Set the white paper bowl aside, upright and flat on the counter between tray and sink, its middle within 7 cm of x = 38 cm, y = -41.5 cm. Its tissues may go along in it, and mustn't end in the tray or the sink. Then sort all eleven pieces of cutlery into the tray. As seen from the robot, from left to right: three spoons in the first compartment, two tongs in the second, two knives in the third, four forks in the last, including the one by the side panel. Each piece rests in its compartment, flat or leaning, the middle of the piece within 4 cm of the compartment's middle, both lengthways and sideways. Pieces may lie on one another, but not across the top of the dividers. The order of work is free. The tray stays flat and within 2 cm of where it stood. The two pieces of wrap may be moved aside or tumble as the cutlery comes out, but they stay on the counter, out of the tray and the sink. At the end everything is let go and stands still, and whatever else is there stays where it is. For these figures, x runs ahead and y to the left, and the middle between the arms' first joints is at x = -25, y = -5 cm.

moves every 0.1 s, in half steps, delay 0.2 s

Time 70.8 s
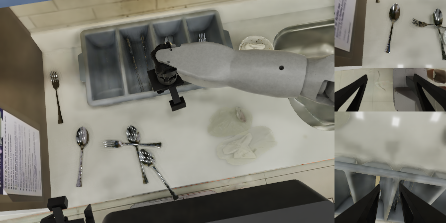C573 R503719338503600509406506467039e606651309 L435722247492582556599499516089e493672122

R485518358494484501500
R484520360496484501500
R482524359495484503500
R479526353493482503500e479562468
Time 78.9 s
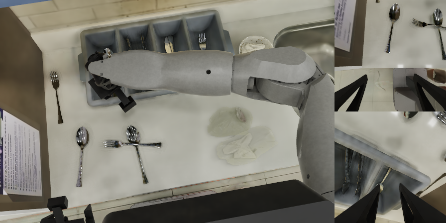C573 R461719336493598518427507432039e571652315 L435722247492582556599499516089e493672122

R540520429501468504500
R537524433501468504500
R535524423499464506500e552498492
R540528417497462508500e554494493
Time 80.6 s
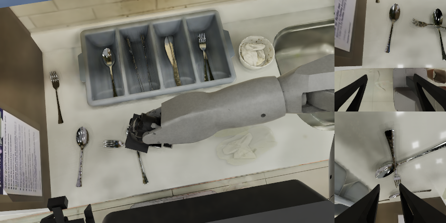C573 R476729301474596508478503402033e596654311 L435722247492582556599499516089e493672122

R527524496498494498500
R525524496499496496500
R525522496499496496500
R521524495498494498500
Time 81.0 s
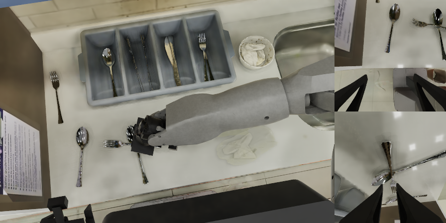C573 R480734299475597505482501402027e598653311 L435722247492582556599499516089e493672122

R521526495498494498500
R516530501e510520485
R507530505e507528483
R506536501
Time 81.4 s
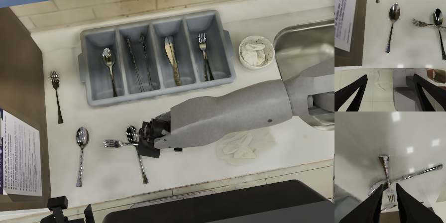C573 R484738297476597503486499401027e600654310 L435722247492582556599499516089e493672122

R509540493
R504532499
R498522502e500526486
R496514499500500500473e501526484
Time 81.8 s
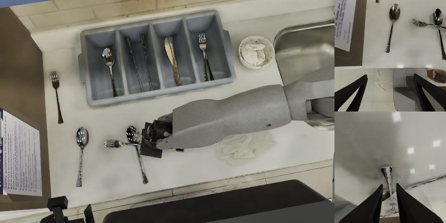C573 R486744298476597503486500401027e601658308 L435722247492582556599499516089e493672122

R501514494498500498473
R505512493499498496488
R504506499501498496493
R506506503500500498493
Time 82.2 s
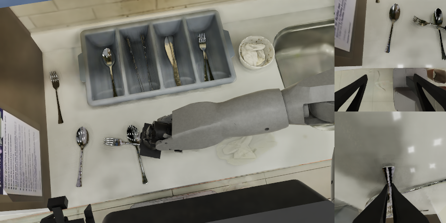C573 R484746298475597503486500401008e601661306 L435722247492582556599499516089e493672122

R506506501500500498493e504512490
R504484501500502500493e514508490
R505466497499504504493
R504434501499508508493
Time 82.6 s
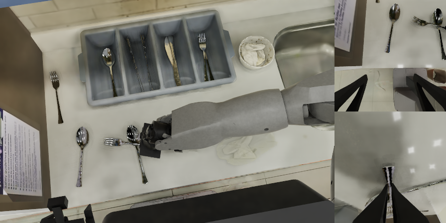C573 R484746298476597503486500401008e602661305 L435722247492582556599499516089e493672122

R499410506500510510493
R499424506503506509493
R499448504503504507493
R499474504
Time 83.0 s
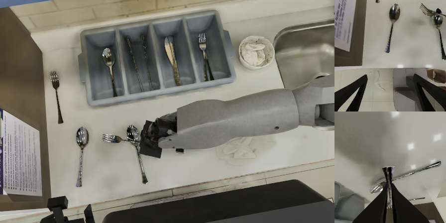C573 R484732297470595504480498402008e606660304 L435722247492582556599499516089e493672122

R502490502e503486507
R500494500e501486508
R497492504
R493488505
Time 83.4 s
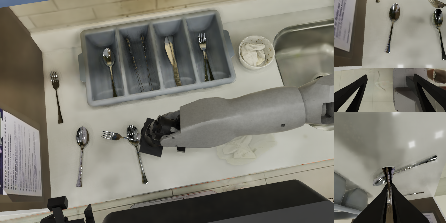C573 R485731297471596505479498402008e607658305 L435722247492582556599499516089e493672122

R493492503
R496496499
hold
hold
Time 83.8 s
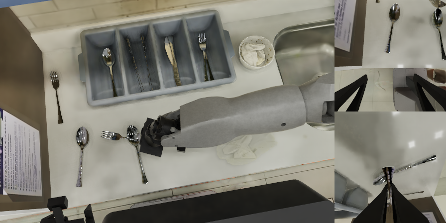C573 R485730297470595505479499402008e608657305 L435722247492582556599499516089e493672122

R512492516500510500493
R525484532500522498493
R552470567503542496493
R571464587503556494493e553474488
R587466601503562492493e558466489
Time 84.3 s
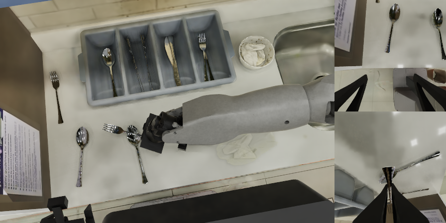C573 R488726302471595509468500405008e610656305 L435722247492582556599499516089e493672122

R591464612503562492493
R592470620501558494493
R596484621499556494493
R600498622499552496493
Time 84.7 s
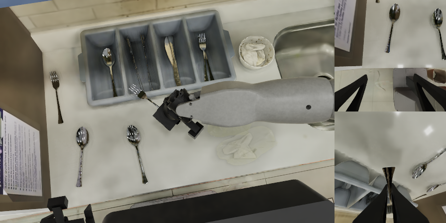C573 R505718324483596521428502430008e621651301 L435722247492582556599499516089e493672122

R598504619498548498493
R600508620496546497493
R600508620496546497493
R586510605498540498493
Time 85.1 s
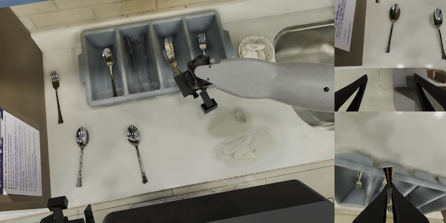C573 R522719344491597523411502455008e628647299 L435722247492582556599499516089e493672122

R575512589498534498493
R550534557494522499493
R529550533494514499493
R512570514494506501493
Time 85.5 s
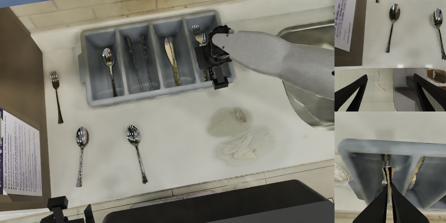C573 R538721364498598522402503480008e630645298 L435722247492582556599499516089e493672122

R496586499493500503493
R495578491
R499560494
R500530498498500500515
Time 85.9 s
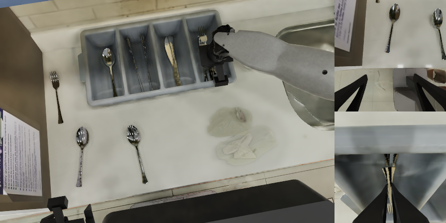C573 R541736367498598518401501485008e627649298 L435722247492582556599499516089e493672122

R499508504500500500515
R497500504500500500512
hold
hold
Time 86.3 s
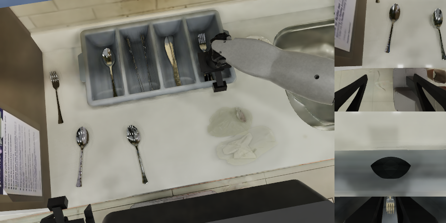C573 R541740366498598517401501484021e626652298 L435722247492582556599499516089e493672122

hold
R500472498
R501446494498500498500
R494416487496500497500
R497404481495500495500
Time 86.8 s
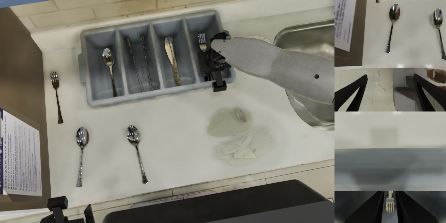C573 R540738365499599517401502484021e626651298 L435722247492582556599499516089e493672122

R478424462495498495519
R462450449497496495519
R436478421497496495509
R411498396495494495500
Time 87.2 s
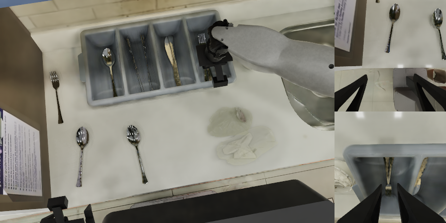C573 R538721361503599514401505485034e627646300 L435722247492582556599499516089e493672122

R396504382492492497500
R392504379492492497500
R396508380494494499500
R398514380494492501500e429546511
